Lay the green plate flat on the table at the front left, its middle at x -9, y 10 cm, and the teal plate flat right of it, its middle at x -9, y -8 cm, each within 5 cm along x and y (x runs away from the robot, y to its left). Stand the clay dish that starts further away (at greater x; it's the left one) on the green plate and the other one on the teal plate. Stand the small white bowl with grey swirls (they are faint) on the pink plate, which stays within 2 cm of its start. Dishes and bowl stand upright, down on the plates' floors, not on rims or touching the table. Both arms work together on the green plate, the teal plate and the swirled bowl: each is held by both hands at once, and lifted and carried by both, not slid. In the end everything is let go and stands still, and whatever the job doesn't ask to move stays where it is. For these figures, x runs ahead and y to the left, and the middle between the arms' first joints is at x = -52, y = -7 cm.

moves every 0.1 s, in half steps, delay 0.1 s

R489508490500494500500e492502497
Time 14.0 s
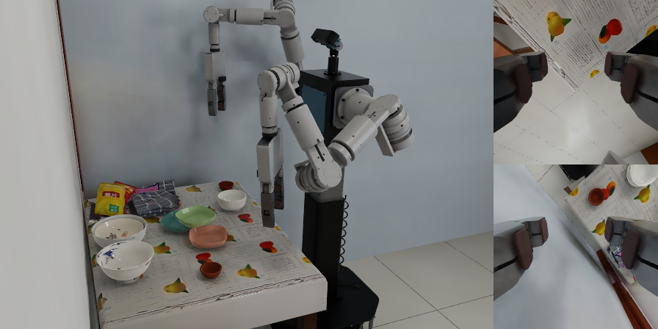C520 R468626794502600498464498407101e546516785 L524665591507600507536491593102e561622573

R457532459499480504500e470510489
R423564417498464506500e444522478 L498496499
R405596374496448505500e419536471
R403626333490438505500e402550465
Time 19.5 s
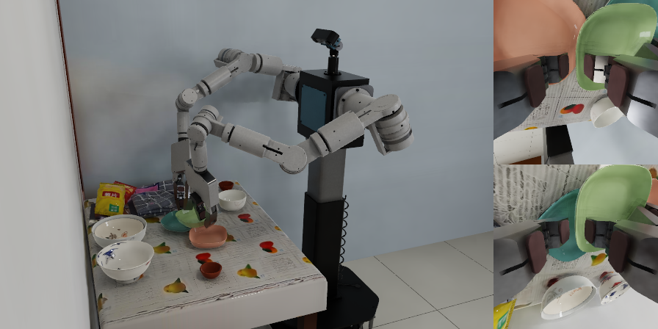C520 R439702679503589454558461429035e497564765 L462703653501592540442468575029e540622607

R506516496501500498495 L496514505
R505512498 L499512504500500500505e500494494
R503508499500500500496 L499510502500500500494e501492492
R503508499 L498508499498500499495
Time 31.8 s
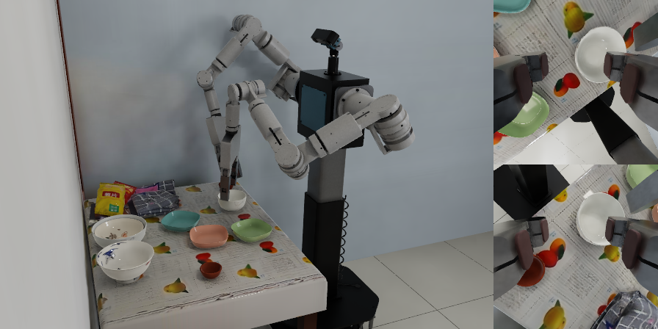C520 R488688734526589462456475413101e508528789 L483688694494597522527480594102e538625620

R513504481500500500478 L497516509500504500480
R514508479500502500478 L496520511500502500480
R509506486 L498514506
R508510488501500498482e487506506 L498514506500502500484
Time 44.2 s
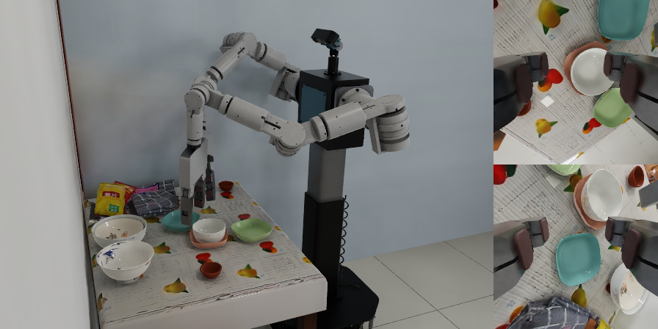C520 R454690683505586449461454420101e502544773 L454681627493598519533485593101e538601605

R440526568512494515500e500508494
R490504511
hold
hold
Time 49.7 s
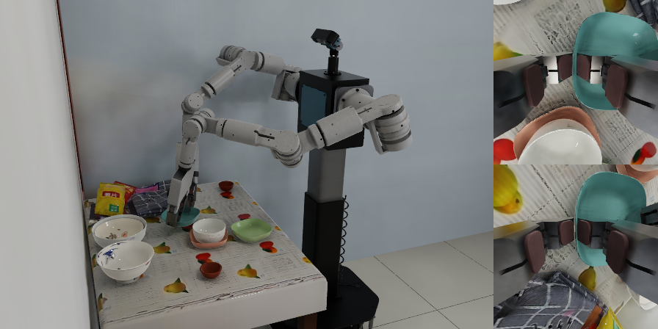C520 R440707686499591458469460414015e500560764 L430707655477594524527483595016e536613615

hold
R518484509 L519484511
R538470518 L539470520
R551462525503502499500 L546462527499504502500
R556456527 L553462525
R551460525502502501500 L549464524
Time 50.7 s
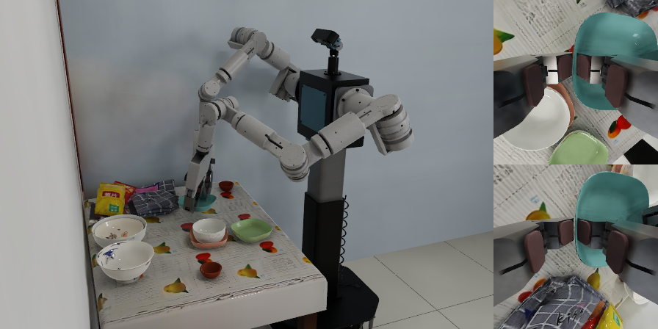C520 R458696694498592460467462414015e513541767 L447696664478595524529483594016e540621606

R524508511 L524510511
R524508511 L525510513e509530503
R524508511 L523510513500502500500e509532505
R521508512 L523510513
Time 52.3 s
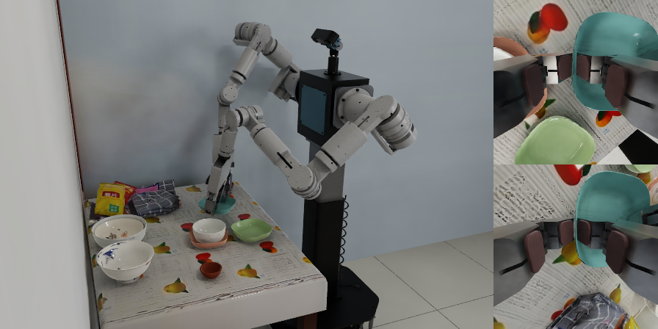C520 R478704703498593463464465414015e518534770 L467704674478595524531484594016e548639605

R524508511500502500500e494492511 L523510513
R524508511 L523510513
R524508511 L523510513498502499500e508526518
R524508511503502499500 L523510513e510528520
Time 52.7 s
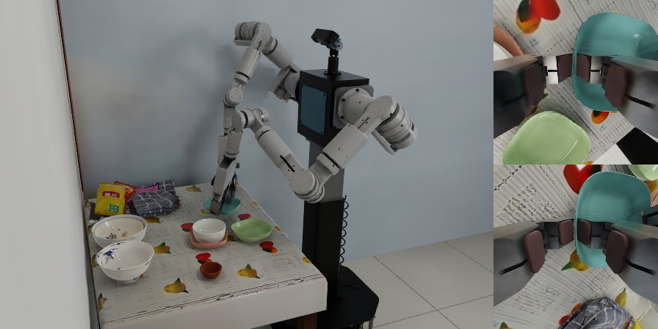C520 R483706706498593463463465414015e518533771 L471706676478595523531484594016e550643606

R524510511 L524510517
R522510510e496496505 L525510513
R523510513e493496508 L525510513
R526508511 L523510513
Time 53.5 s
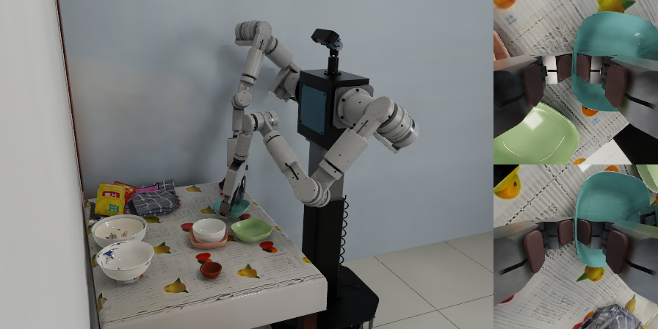C520 R492709710498593464463466414015e519532772 L480710680479595523532485593016e554651611

R504516501e483510500 L507516505
R502514501e482508504 L503514503
R504510501 L502512501e510518514
R504504508498500499509 L498504493500500500509e508516513
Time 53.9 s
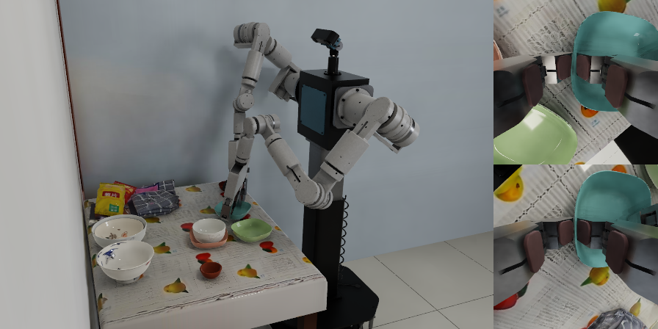C520 R493712710498594465462467414015e517534771 L482713681479595523533485593016e556654611

R505500515498500499509 L497500490500500500509
R505494510500500500508e505494504 L495496490500500500507
R504492506500500500508e516492497 L498492495500500500508
R501478509500500500507 L497476490500500500507
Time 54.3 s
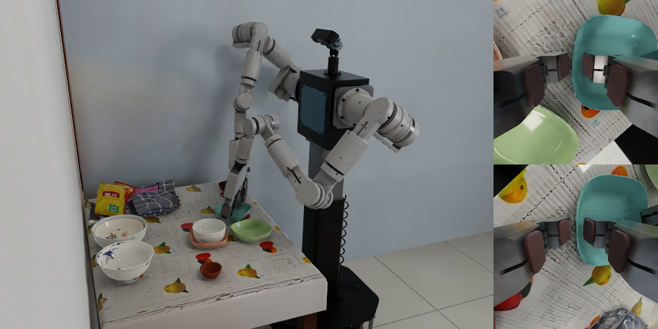C520 R494712711498593464461466414026e516533774 L481713681479595524533484593028e556655612

R503464514500500500510 L494462487500500500508
R500442519499500502521 L490442481499500502523
R499426521500500500524 L491426478499500502524
R488430534500500500529 L490428462501500503529
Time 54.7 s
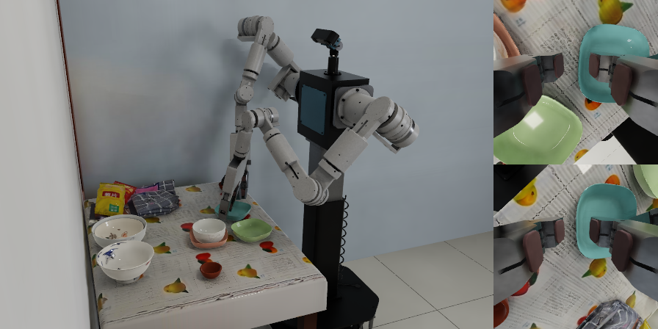C520 R495703715498593464462466414054e522526777 L480704677479595523533485593055e553650611

R481438548499500502522 L489438447502500501525
R481452546499500502529 L491454448500500500530
R482462538499500502523 L492464457499500502522
R491480520500500500507 L494480476500500500507
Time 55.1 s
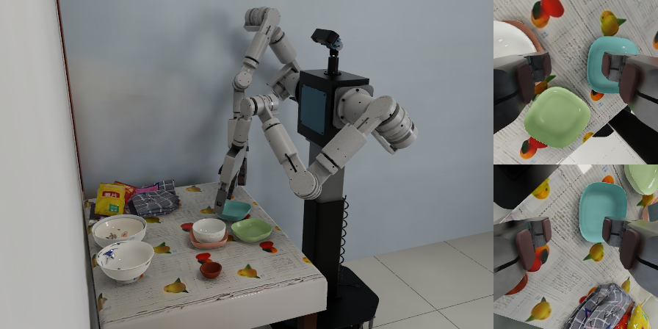C520 R493692723498593464462466414093e529519786 L479691670478594524534484593094e550644608

R496494505 L496494492e498488489
hold
hold
hold
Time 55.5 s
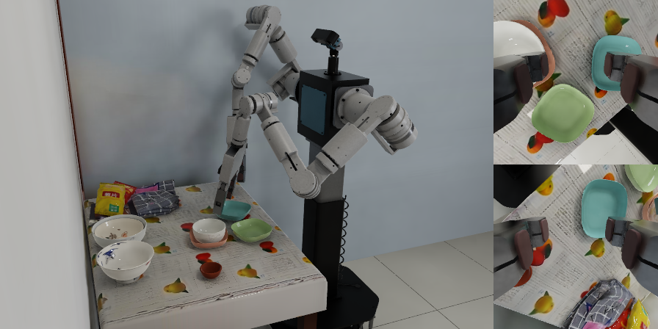C520 R491689726498593464462466414101e530517788 L478690666479595524534484593102e549642605

hold
R497502501e499502496
R487506506501500496500e488508492
R475510517503500491500e471518487
R463514525507500487500e459526483
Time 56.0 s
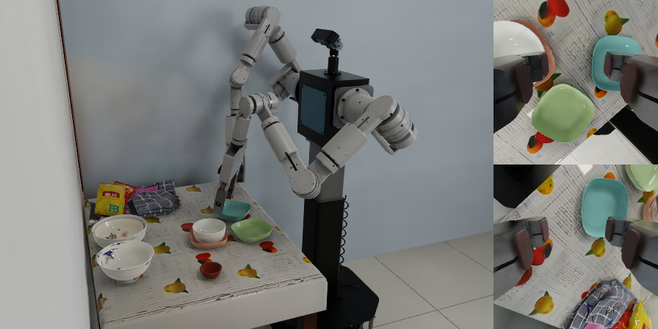C520 R490690727500593464461467414101e527518787 L478690666479595524534484593102e549642605

R455518537507498486500e447534481
R451518548508496484500e442542479
R451518561511496483500e438550478
R452516568511494481500e438556478
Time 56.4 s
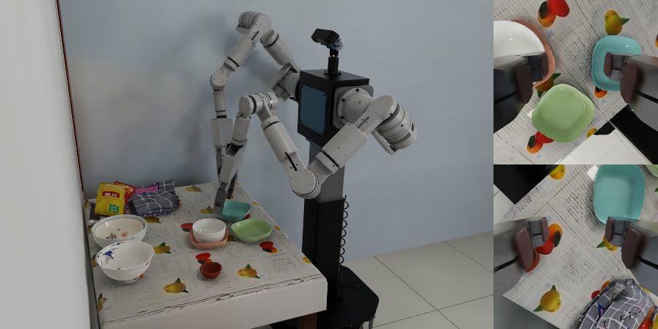C520 R481693735512595470460477411101e517526783 L478690666479595524534484593102e549642605

R459514579513492481500e437560480
R465510585513490481500e443560482
R473504582512490483500e450560484
R480502580514490486500e458554487
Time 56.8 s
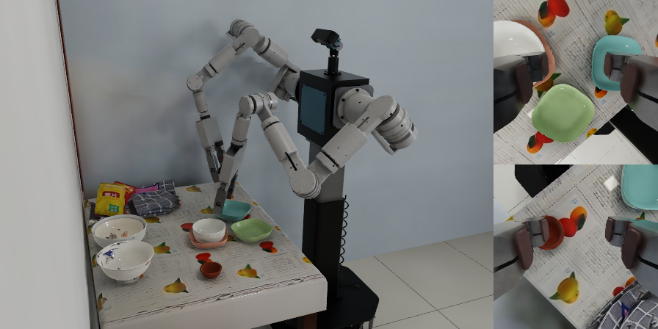C520 R475695750526594479464490407101e506537779 L478690666479595524534484593102e549642605

R489498566511490487500e467546490
R493498549508492490500e475536493
R496500530504496495500e487520495
R499500510e496506499
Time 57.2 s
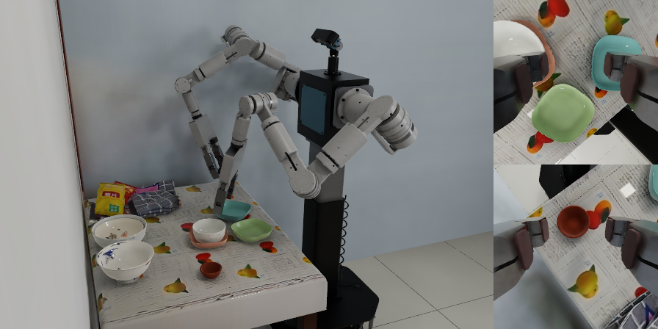C520 R472694765537592489470501405101e498547777 L478690666479595524534484593102e549642605

hold
hold
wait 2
L494500492e501498498
L482504466494498500500e496490494
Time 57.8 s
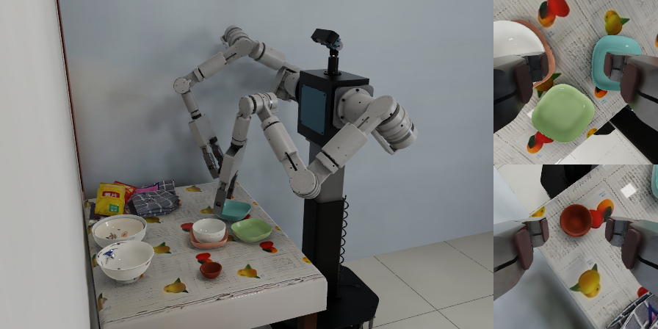C520 R471694766537592489470501405101e498547777 L478690666479595524534484593102e549641605

L467512433488496498500e491478488
L455514401487496495500e489468483
L452514374486494493500e488460479
L455510352484492490500e487450476
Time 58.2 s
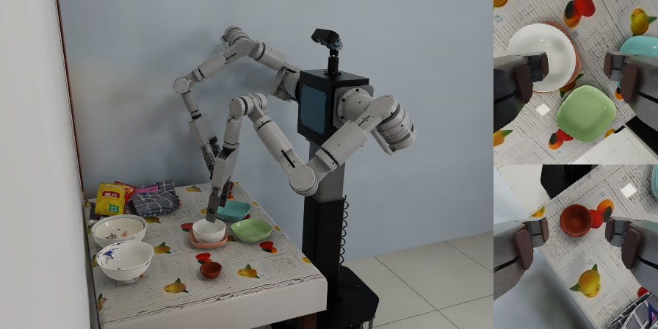C520 R471694766537592489470501405101e498547777 L473692653481597517533490594102e548638603

L466508341483492488500e487446476
L478504337485492488500e488444474
L492500340488492487500e492444474
L508498348490494486500e493442478
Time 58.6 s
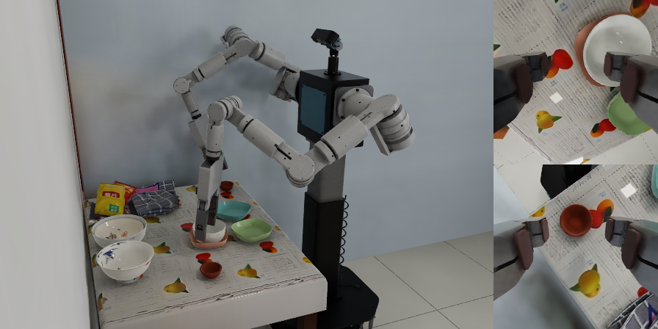C520 R471694766537592489470501405101e498547777 L465694616490599504527499596102e545625597

L520496363493494485500e494446481
L526494386497496486500e495450483
L528494410500496489500e499460485
L526494435499496491500e500472487
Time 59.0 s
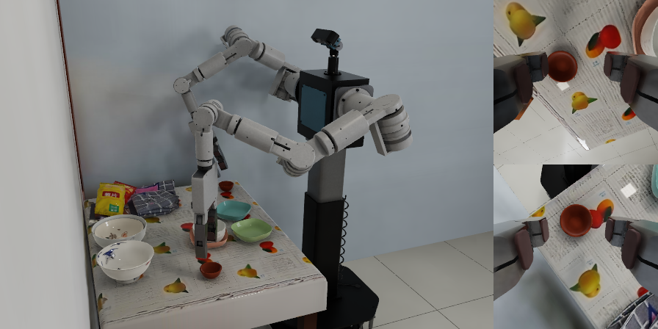C520 R471694766537592489470501405101e498547777 L469694588500600499524501597102e544615593

L517498464e501484492
L505498487e502498494
hold
hold
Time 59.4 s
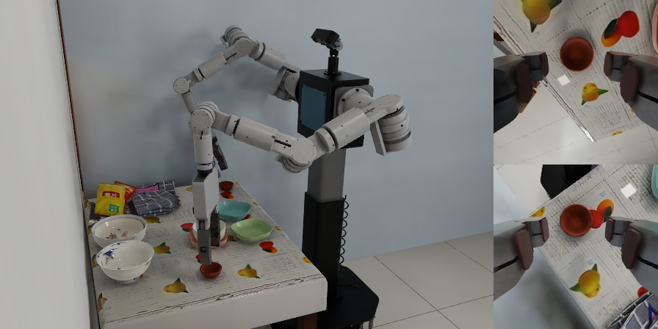C520 R471694766537592489470501405101e498548777 L472694581503600498522501597102e544611591

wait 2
R504512499 L499512502
R507522498 L497524501500504500500
R505518498 L500520500
R509518499 L500518500
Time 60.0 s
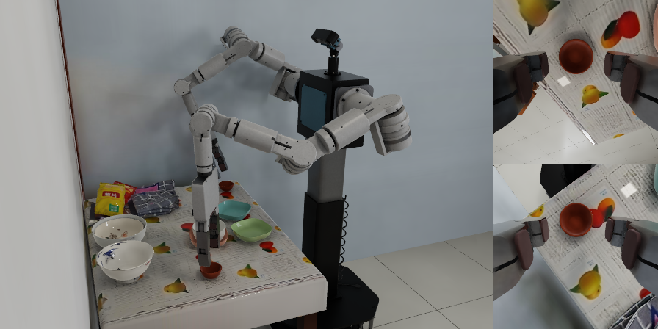C520 R472696766537592489470501405101e497548777 L472696581503600499524500597102e545613591

R510524497 L500524500502502501500
R507514498 L502516501
R507514498 L502518501
R507522498 L500522500500502500500
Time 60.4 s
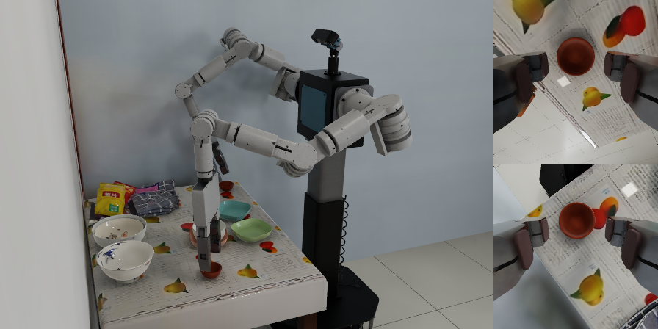C520 R473700766537592489470501405101e497550776 L472700581503600499525500597102e545615591

R511522498 L500526500
R511520498 L500524500500504500500e499516510
R510524497e494500504 L502526501e500520511
R510526497e494502506 L502528501
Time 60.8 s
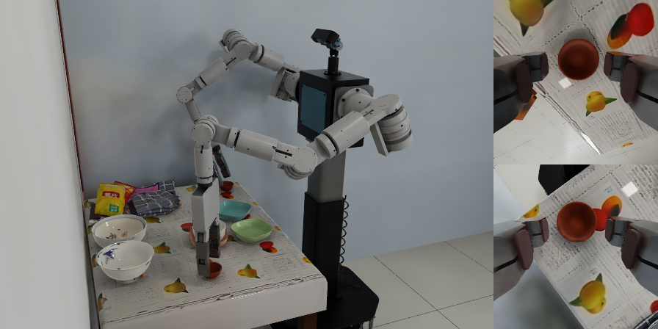C520 R475705765537592489470501405101e496551775 L472705580503600499527501596102e546618591

R508514494 L502516501
R507510498 L502512501
R507514498 L500516500
R507514498 L500516500
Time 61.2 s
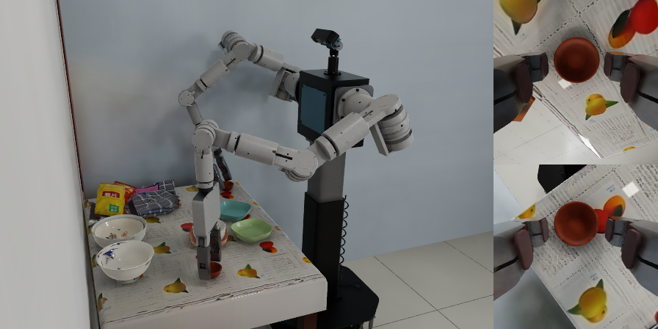C520 R476708765537592489470501405101e496552775 L472709581503600499527500596102e546621592

R504510499 L502512501
R503506499 L502508501
R503504499 L500506500
R500502500502502501460 L500502500500500500460
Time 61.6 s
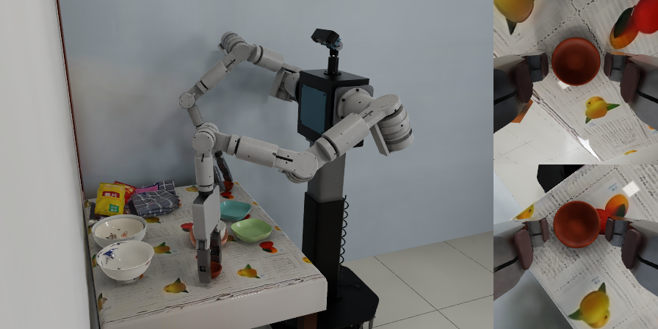C520 R477710764537592489470501405101e495553775 L472711581503600499527500596102e547622592

R500502500502502501460 L500500500500500500460
R500500500500500500487e497496508 L500500500500500500490
R500500500500500500509e497496509
R501500498500500500506
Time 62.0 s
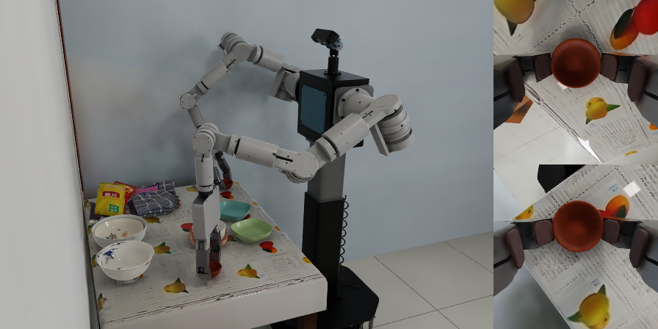C520 R478711764537592490470501405056e495553775 L472711581503600499527500596060e547622592

R500500500500500500508 L500500500500500500508
R500500500500500500508 L500500500500500500508
R500500500500500500508 L500500500500500500508
R499494502500500500508 L500494500500500500508
R500488500500500500508 L500488500500500500508
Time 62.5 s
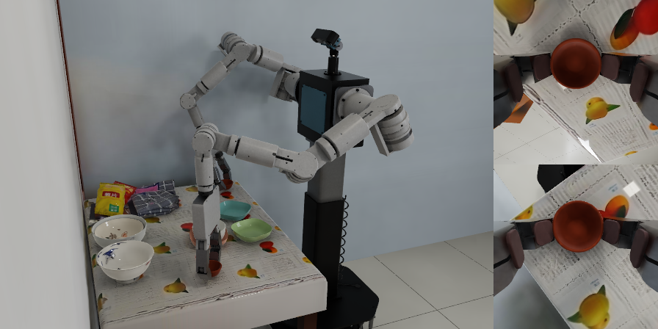C520 R478711764537592490470501405055e495553775 L472711581503600499527500596057e547622592

R500472500500500500508 L500466500500500500508
R500456500500500500508 L500446500500500500508
R498452499499500502508 L498438499500500500508
R498452499499500502508 L498436499500500500508
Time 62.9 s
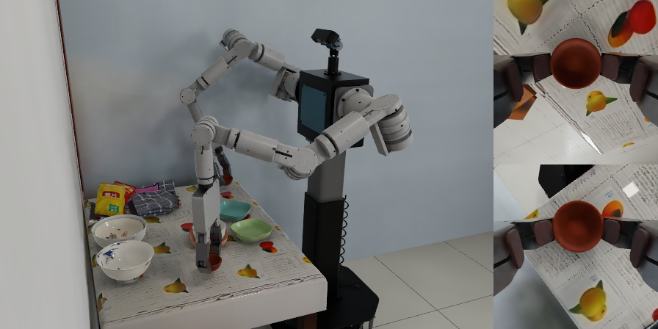C520 R478704764537592490470501405055e497549776 L472703580503600499527501596057e546618592

R498452499500500500508 L496436501500500500508
R498452499500500500508 L498438499500500500508e487464512
R498474499500500500508 L498464499499500502508e492484510
R498494499500500500508 L496490501499500502507
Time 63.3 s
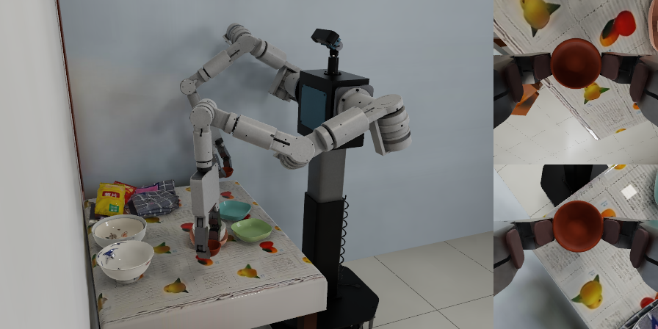C520 R478694764537592490469501405055e501543777 L471691580502600499528500596057e543610593

R498500499500500500508 L498500499500500500507
R500500500500500500508 L500500500500500500507
R500500500500500500508 L500498500500500500507
R500500500500500500508 L500500500500500500507
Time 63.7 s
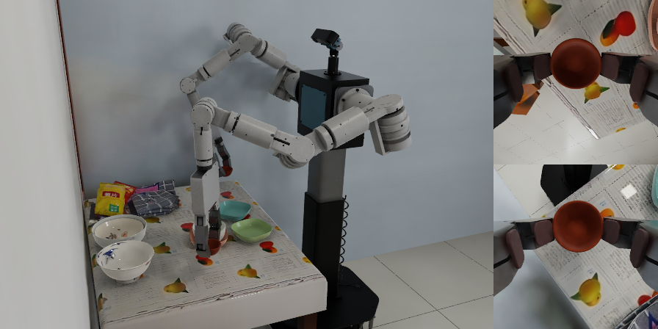C520 R478694764537592490470501405055e501543777 L472690580503600499527501596057e543610594

R500500500500500500508 L499500508500498500507e499502502
R500500500500500500508 L498498525500498500507e499508504
R500500500500500500508 L499498551499496502507e499518508
R500500500500500500508 L502500577499494502507e500532513
R500500500500500500508 L508504596500496500507e498534518
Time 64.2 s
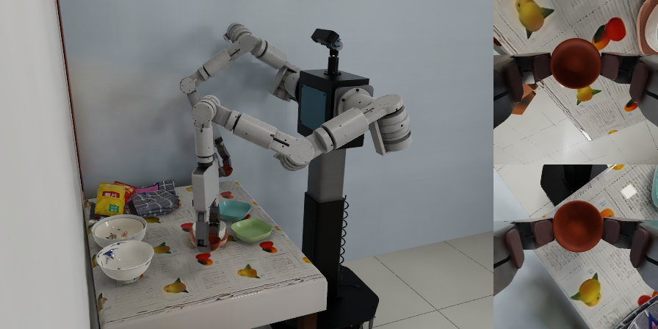C520 R478694764537592490470501405055e501543777 L471690588502600499524501597057e543613595

R500500500500500500508 L519504613500496500507e499540521
R500500500500500500508 L531504626499498502507e503546522
R500500500500500500508 L546508631499500502507e505550523
R501500498500500500508 L562510630500500500507e503548527
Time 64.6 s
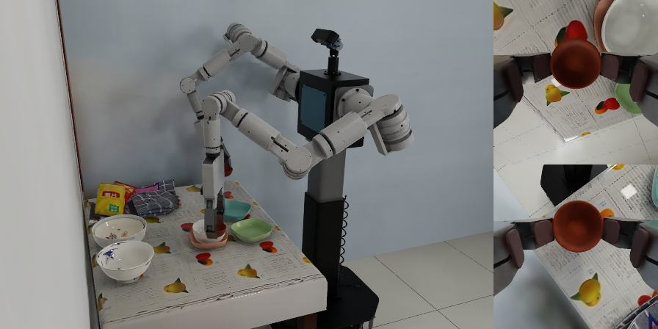C520 R478694764537592490470501405055e501543777 L476690613501600498520501598057e543621599

R500500500500500500508 L572510624501500498508e504546529
R500500500500500500508 L582510614501502498508e507546528
R500500500500500500508 L581508599502504501508e508542524
R500500500500500500508 L579508581500504500508e509536522
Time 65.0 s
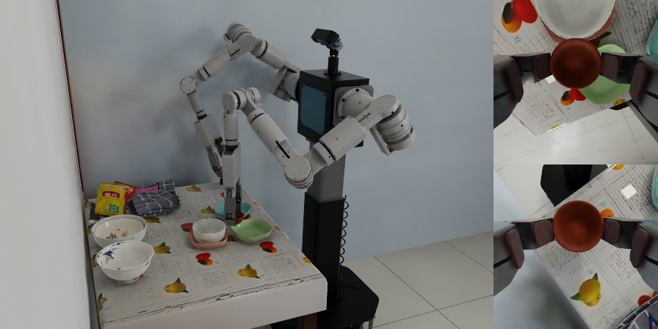C520 R478694764537592490469501405055e501543777 L490692636502600499519501598057e544630604

R500500500500500500508 L567506562500504500508e506528519
R500500500500500500508 L552504544500502500508e505522515
R500500500500500500508 L530502523500502500508e504514508
R500500500500500500508 L510502508500502500508e501506503
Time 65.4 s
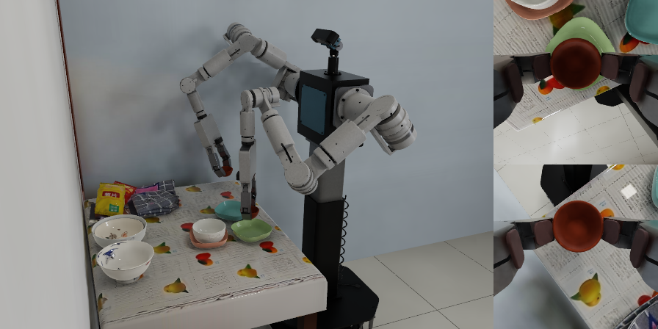C520 R478694764537592490469501405055e501543777 L505693651502600499520501598057e545637608

R500500500500500500508 L502500501500500500508
R500500500500500500508 L500500500500500500508
R500500500500500500508 L500500500500500500508
R500500500500500500508 L500500500500500500508
R499500496500502500508e503498499 L500500500500500500508
R498504482501506503508e505498498 L500500500500500500508
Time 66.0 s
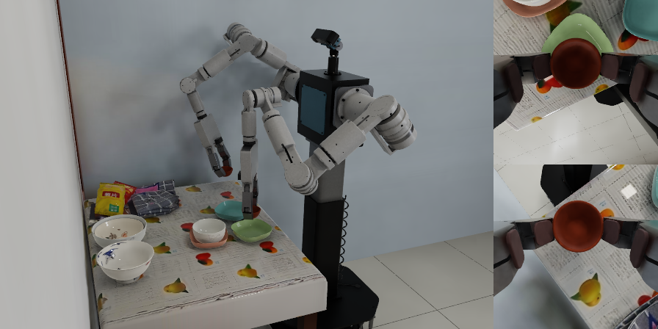C520 R478694764537592490469502405055e501543777 L506693651502600499521501598057e546637609

R498508465503512503508e508496494 L500500500500500500508
R499510444501518504508e512496491 L500500500500500500508
R499510432501522504508e517492489 L500500500500500500508
R501510422502528505508e517492487 L500500500500500500508
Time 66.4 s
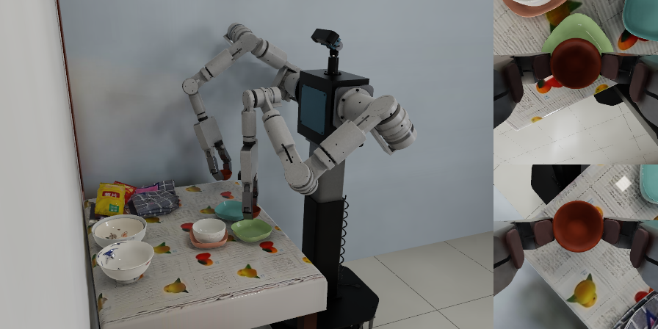C520 R477696755533593487458502409055e503542776 L506693651502600499521501598057e546637609

R505510410502530505508e522490487 L500500500500500500508
R507506398501532504508e522492485 L500500500500500500508
R514504397499536502508e524492485 L500500500500500500508
R518502396497536501508e524492485 L500500500500500500508
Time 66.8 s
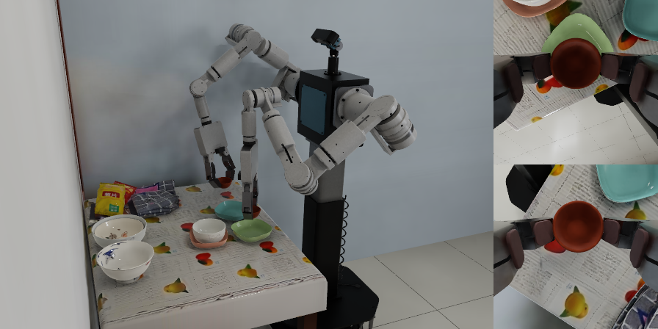C520 R478698735526595481436501423055e508540773 L506693651502600499521501598057e546637609

R520500397496536501508e524492485 L500500500500500500508
R523498400496536499508e524492487 L500500500500500500508
R527496408497532497508e521494488 L500500500500500500508
R528492415495528496508e521494488 L500500500500500500508
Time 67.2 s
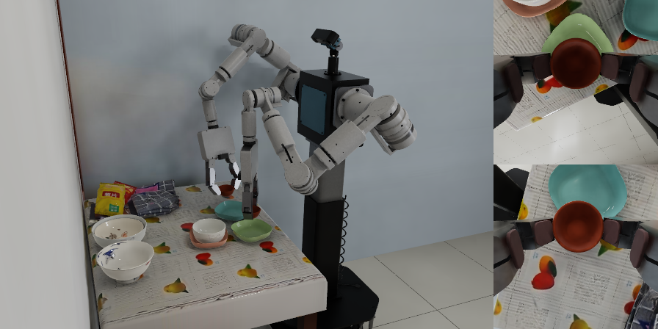C520 R481698713519594472417500444055e513538770 L506693651502600499521501598057e546637609

R524492426495526496508e518494492 L500500500500500500508
R523494442497520497508e515496493 L500500500500500500508
R517494457497514497508e513496494 L500500500500500500508
R511496476498508499508e507498498 L500500500500500500508
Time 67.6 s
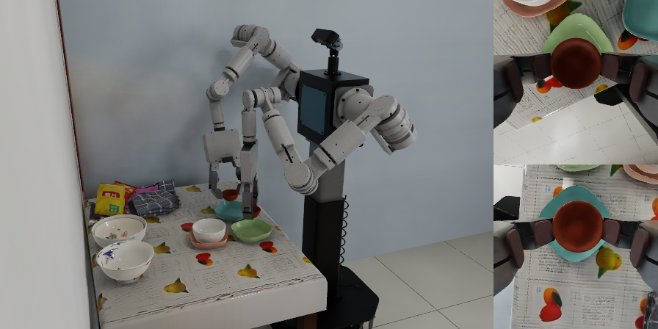C520 R486696698516593466408501460055e516537768 L506693651502600499521501598057e546637609

R505500493500504500508e502498501 L500500500500500500508
R501500498500500500508 L500500500500500500508
R500500500500500500508 L500500500500500500508
R500500500500500500508 L500500500500500500508
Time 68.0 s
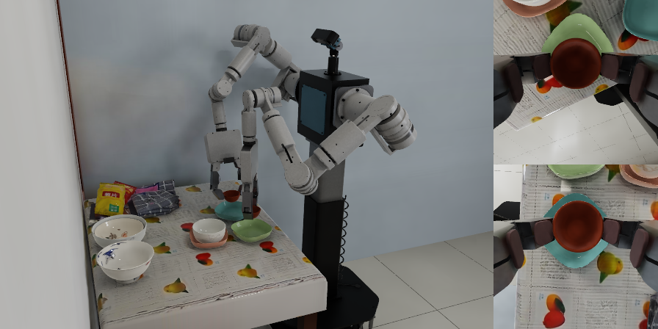C520 R487696696515592465407501463055e517537768 L506693651502600499521501598057e546637609

R500500500500500500508 L500500500500500500508
R500500500500500500508 L500506500500500500508
R500500500500500500508 L502514501500500500508
R500512500500500500508 L502520501500500500508
R501522498500500500508 L502524501500500500508
R503526499500500500508 L502526501501500498508
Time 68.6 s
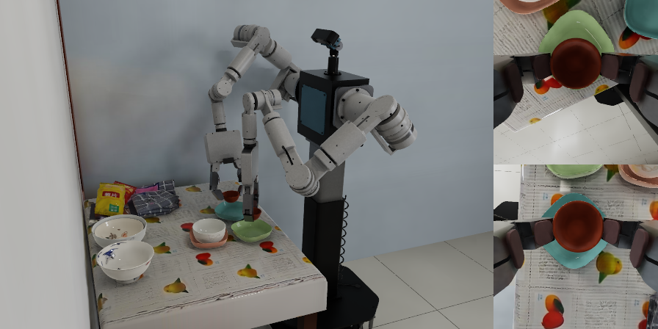C520 R487697696515592465407501463055e517538768 L507696652503600499521501598057e547639609

R503526499500500500508 L502526501501500498508
R503526499500500500508 L502528501500500500508
R502524501500500500508 L502528501500500500508
R502516501501500498508 L503518499500500500508
